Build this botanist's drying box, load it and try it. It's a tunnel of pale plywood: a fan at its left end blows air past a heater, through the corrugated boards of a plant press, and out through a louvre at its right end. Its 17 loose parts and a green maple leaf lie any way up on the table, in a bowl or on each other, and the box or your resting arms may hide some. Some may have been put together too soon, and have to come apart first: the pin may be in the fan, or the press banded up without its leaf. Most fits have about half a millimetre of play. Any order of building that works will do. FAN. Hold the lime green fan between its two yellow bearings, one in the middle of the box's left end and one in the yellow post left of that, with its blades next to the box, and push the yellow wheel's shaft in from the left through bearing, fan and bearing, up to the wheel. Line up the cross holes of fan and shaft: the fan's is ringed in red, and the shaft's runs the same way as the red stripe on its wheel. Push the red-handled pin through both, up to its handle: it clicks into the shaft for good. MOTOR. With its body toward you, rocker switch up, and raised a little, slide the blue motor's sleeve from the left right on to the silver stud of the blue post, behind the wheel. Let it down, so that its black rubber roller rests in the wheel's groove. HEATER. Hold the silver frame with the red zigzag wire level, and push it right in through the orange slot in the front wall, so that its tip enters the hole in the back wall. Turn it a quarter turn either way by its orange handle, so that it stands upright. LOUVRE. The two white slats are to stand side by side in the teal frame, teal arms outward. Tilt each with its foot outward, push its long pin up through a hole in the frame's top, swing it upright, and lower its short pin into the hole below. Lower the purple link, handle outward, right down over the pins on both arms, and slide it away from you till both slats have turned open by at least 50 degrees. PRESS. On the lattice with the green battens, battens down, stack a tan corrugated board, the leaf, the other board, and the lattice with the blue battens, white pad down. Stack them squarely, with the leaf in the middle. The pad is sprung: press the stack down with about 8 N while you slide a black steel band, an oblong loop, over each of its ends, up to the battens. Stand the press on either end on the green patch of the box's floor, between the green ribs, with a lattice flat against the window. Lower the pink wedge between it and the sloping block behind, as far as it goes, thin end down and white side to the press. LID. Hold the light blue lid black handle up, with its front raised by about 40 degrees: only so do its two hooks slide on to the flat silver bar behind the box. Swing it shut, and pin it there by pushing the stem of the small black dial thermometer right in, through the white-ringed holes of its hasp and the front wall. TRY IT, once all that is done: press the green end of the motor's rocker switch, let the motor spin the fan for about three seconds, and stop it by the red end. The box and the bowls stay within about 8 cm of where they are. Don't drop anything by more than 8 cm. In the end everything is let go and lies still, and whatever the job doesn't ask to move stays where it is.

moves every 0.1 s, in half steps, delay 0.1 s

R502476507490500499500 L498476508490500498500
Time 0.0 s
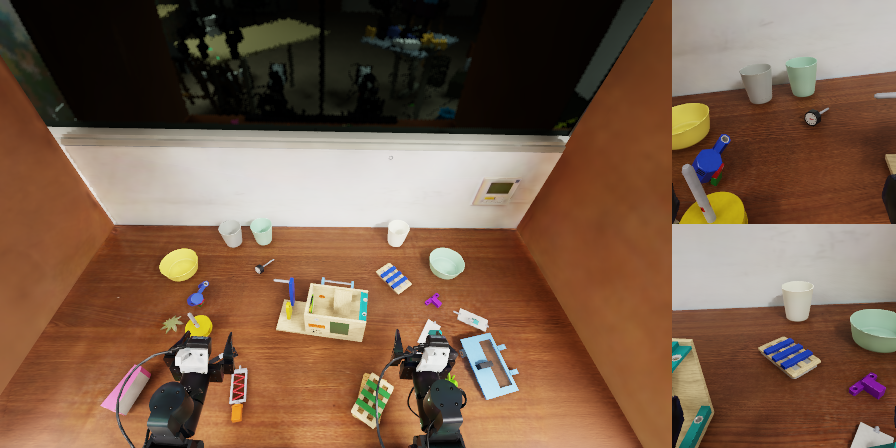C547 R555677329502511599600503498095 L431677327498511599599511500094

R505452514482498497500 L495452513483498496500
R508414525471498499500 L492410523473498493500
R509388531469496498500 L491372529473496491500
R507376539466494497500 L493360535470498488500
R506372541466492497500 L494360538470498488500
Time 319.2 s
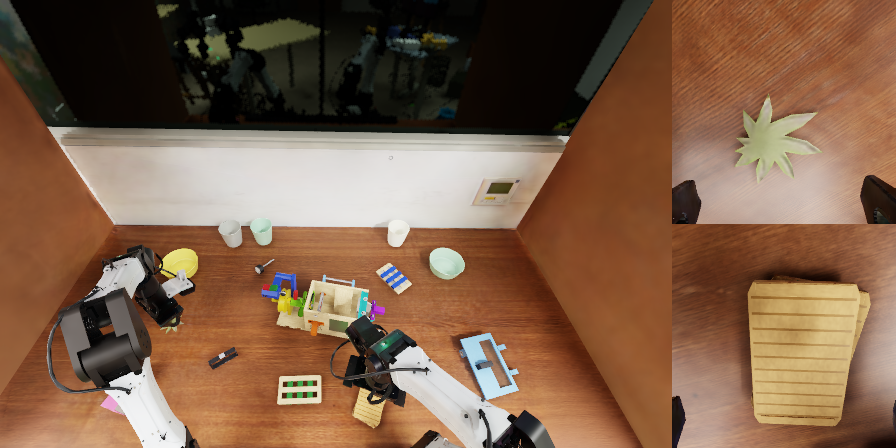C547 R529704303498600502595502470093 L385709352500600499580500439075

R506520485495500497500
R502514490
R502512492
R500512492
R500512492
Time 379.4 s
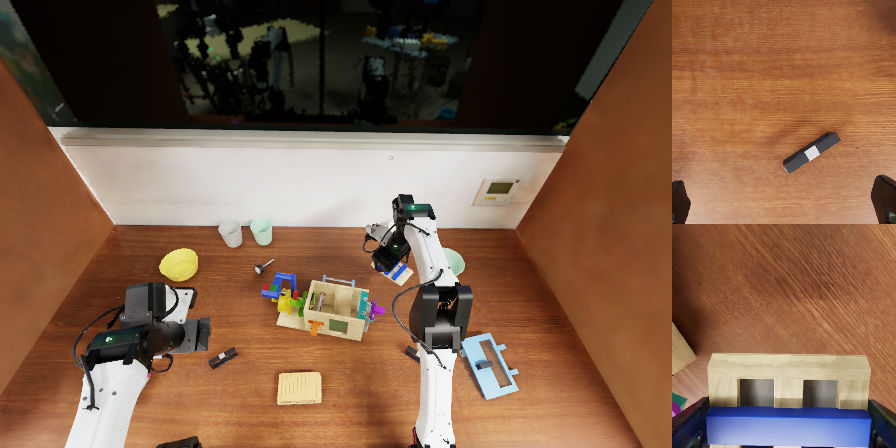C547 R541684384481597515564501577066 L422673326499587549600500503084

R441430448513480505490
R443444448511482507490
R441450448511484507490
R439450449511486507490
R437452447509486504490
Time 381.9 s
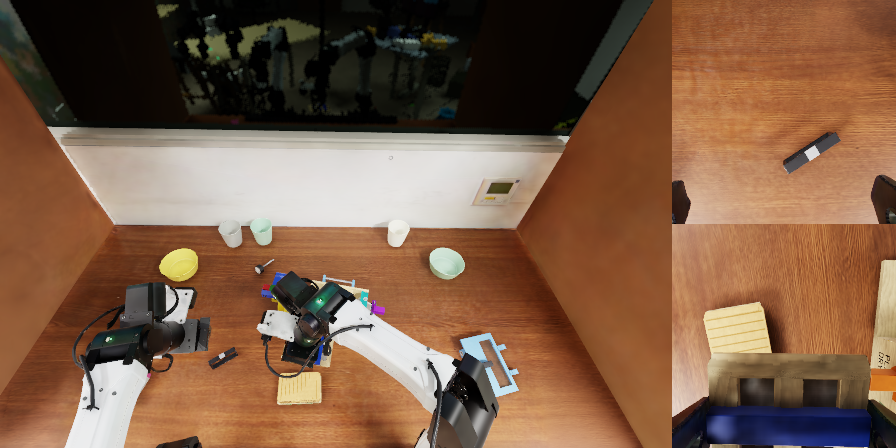C547 R482678317471595508512496599066 L422673326499587549600500503084

R469530476502492500490
R474540481500490500490
R472556487500488500490
R471574478499484498490
R478560480497486497490
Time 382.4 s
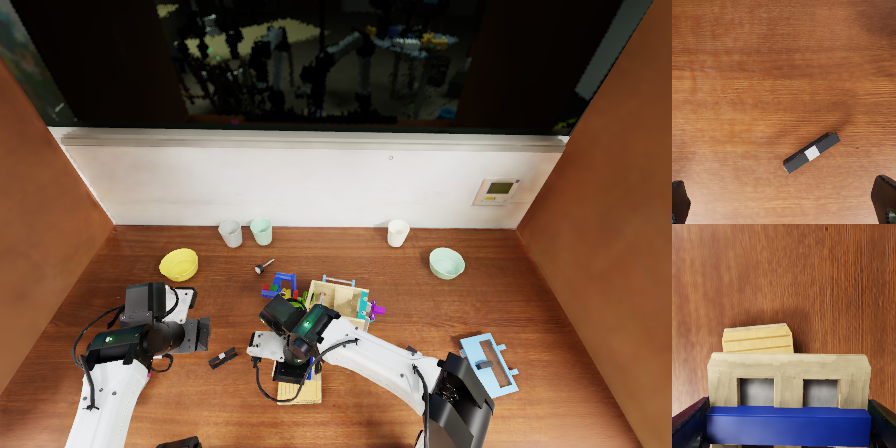C547 R476689311470595506503495600066 L422673326499587549600500503084

R483554487499486498490
R483546496500488502490
R485544494500490502490
R494540492497492497490
R496532491495494497490
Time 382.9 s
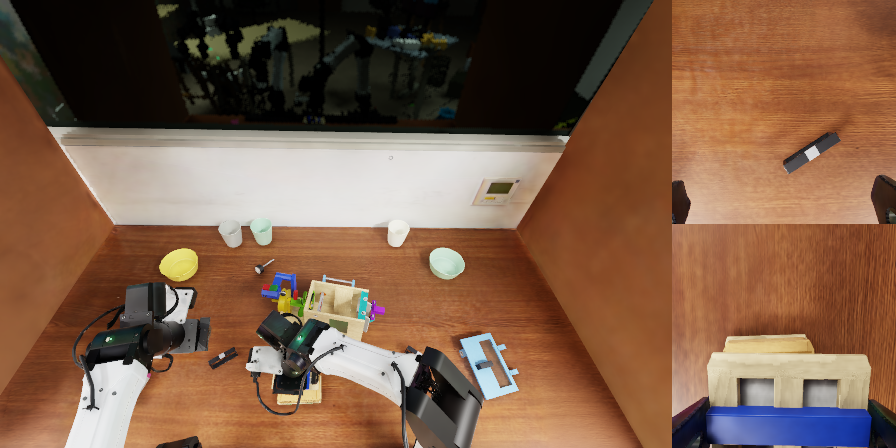C547 R476698309471596504498495600066 L422673326499587549600500503084

R496528493495494497490
R493524494495496497490
R493520496494496499490
R493520496496496499490
R493520496496496499490
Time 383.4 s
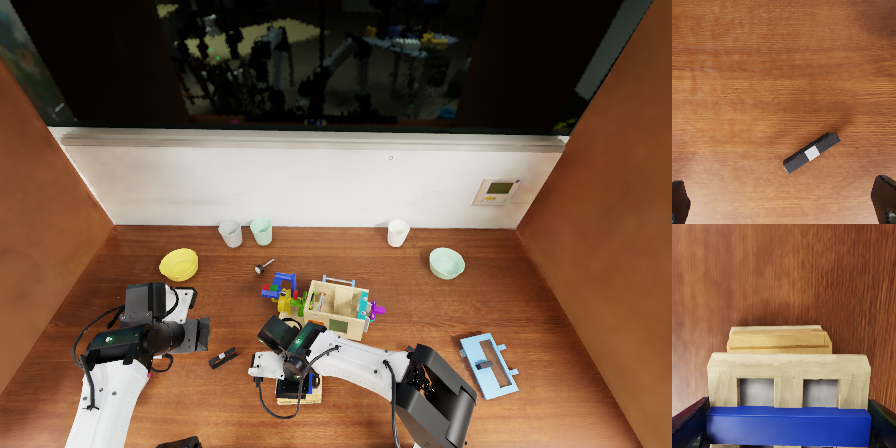C547 R477703307475597501497498600066 L422673326499587549600500503084

R493520496496496499490
R493518496
R490512498
R488508499
R487504501
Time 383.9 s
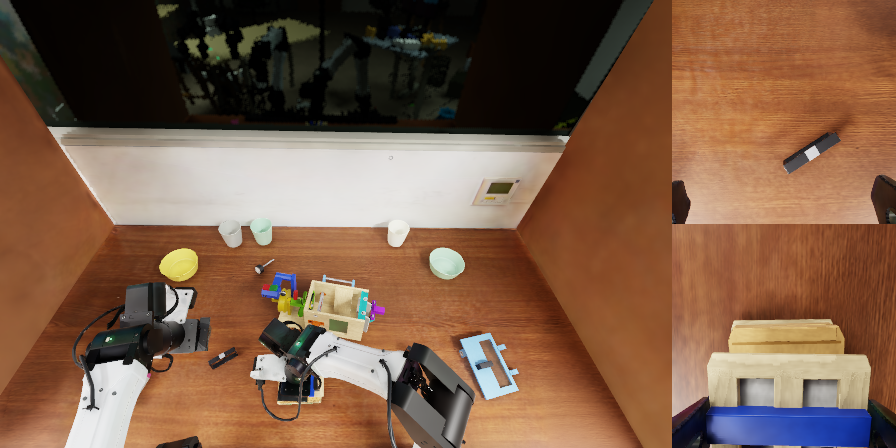C547 R478705307476597501497499600066 L422673326499587549600500503084

R487504501
R487504501
R487504501
R487502501
R489498501
R489494503
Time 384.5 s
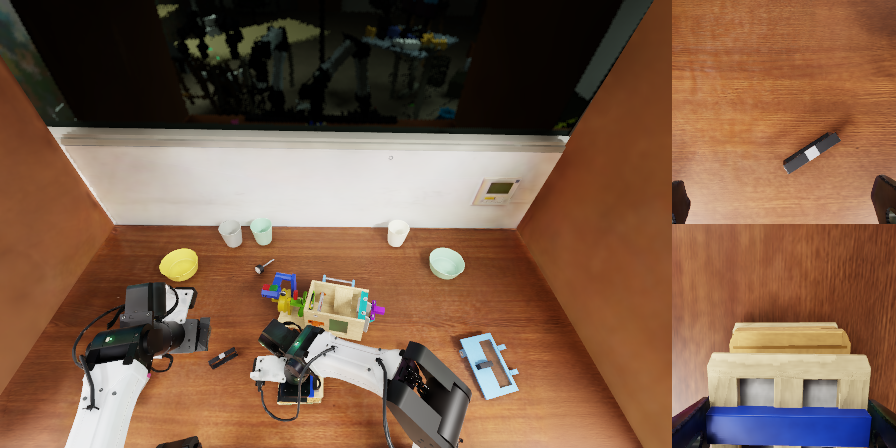C547 R478707306477597499496500600066 L422673326499587549600500503084

R491492504
R491494504
R493492504
R495494503
R497496503
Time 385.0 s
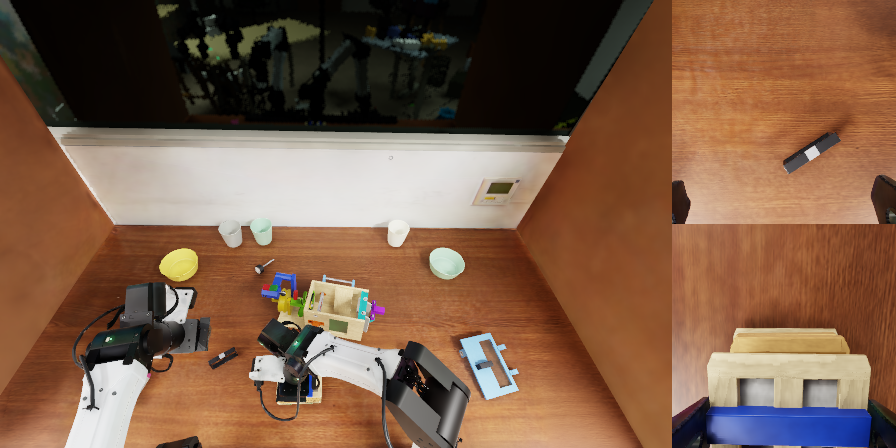C547 R477706307476597499495500600066 L422673326499587549600500503084

hold
hold
hold
R502508499499500498490
R504514499
R504514499
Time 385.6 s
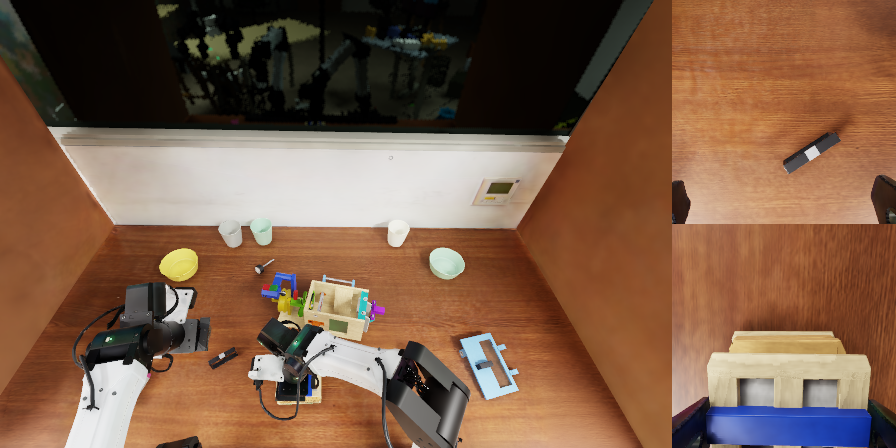C547 R477706307475597499495500600066 L422673326499587549600500503084

R504516499
R507520498498500500490
R509524496498500501490
R513528491
R519530488495500497490
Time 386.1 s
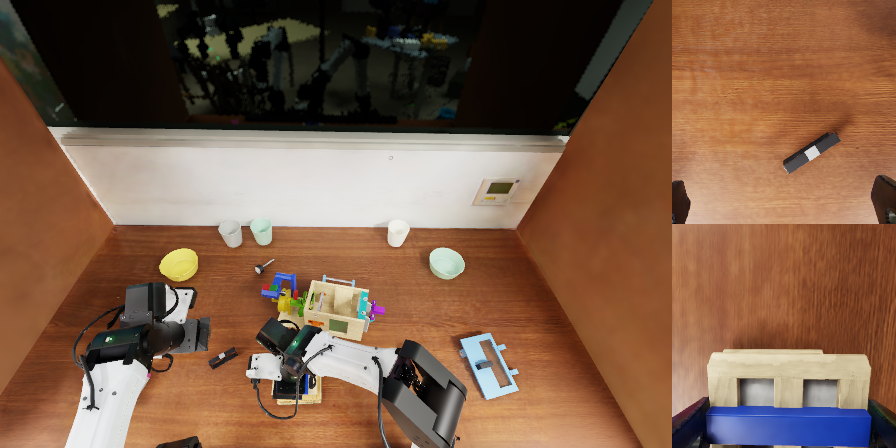C547 R474707308471596501495498600066 L422673326499587549600500503084

R519526490
R519522490495500497490
R521522491495502495490
R521522491495502495490
R522520493495502495490
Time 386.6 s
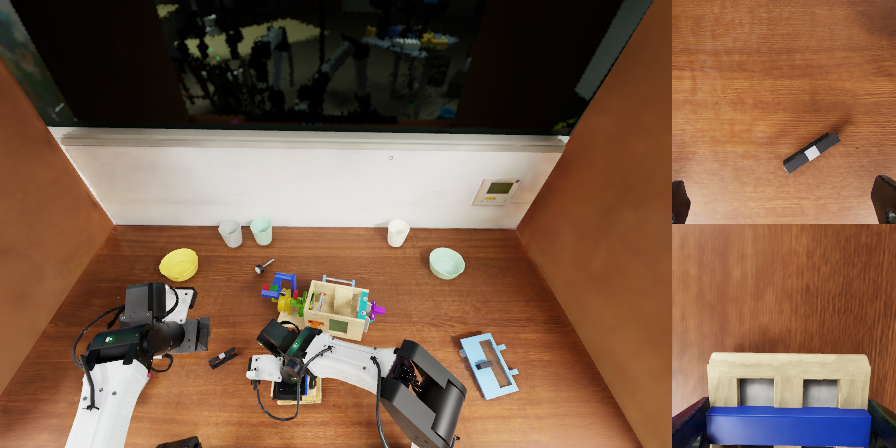C547 R474708308470595500494498600066 L422673326499587549600500503084

R522520493495502495490
R518516492497502495490
R509508496
R504504501
R501500502
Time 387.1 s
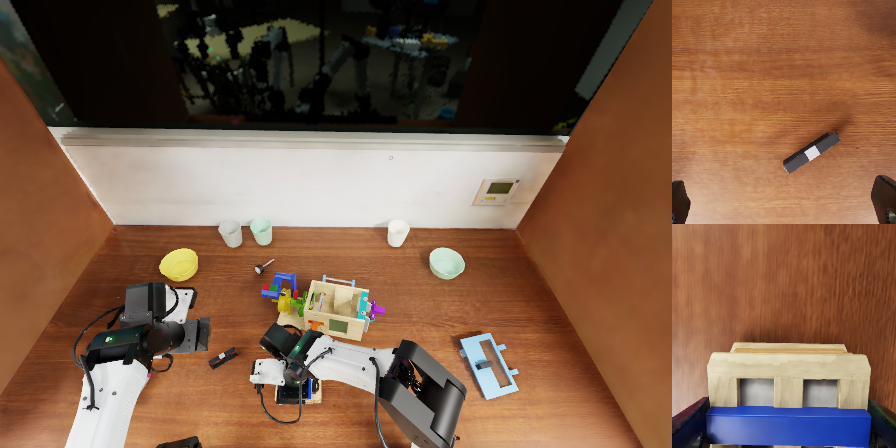C547 R476710306473596498494500600066 L422673326499587549600500503084

hold
R501500502500500500529
R501498502500500500529
R501498502500500500517
hold
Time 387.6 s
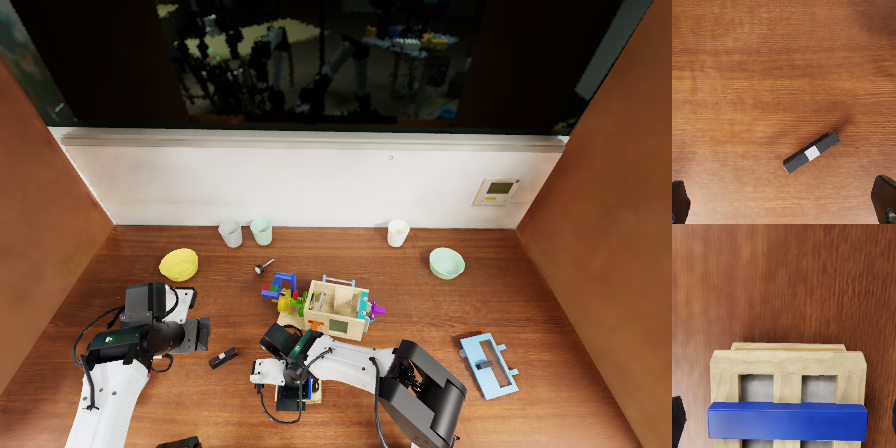C547 R476711306473596498494500600093 L422673326499587549600500503084

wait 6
R502494500503500505496
R505490503503500511500
R516504502502500515490
R518510501502500517492
R516510496499500510500
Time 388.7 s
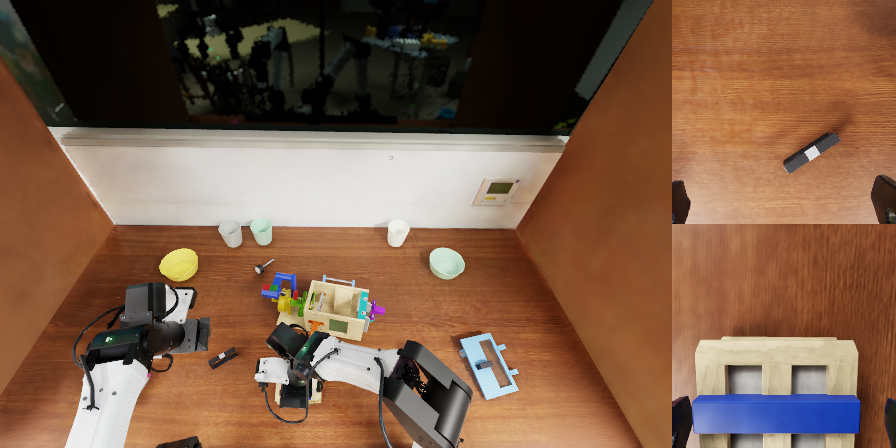C547 R478712308467594500496498600083 L422673326499587549600500503084

R515512491498498508500
R508508494498498510500
R510508494498498508500
R507506496498498508500
R505506495500498508500
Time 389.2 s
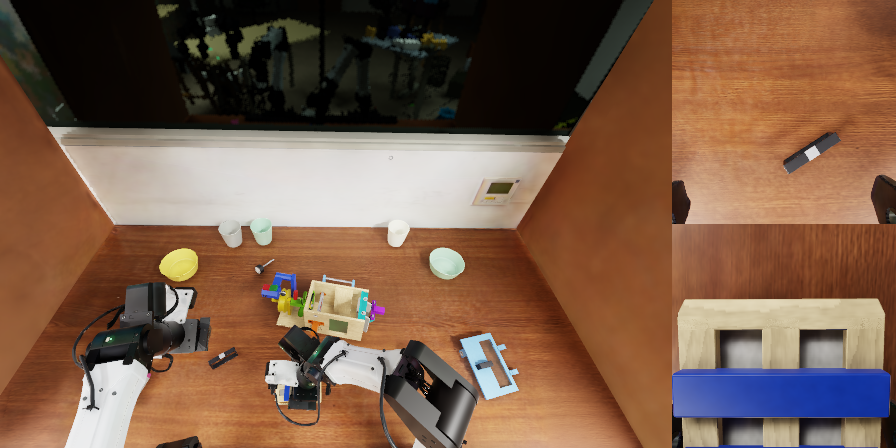C547 R481716307465594498496500600083 L422673326499587549600500503084

R503500497500498506500
R503502497500500506500
R502502499502500509500
R505504497500500508500
R503498497499500506500
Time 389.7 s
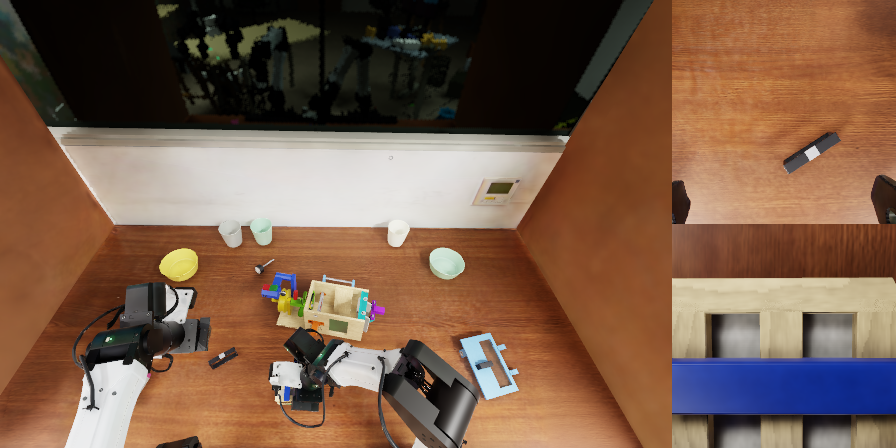C547 R482719307462593498496500600083 L422673326499587549600500503084

R498492500
R496490499
R496490499
R496492499
R498492500
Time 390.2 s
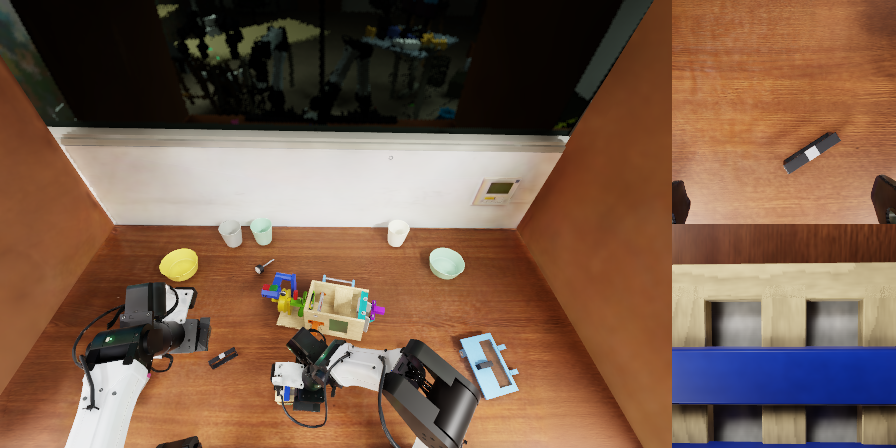C547 R483719307461592498496501600083 L422673326499587549600500503084

R498496500
hold
hold
R500500500502500500479
R500500500502500500479
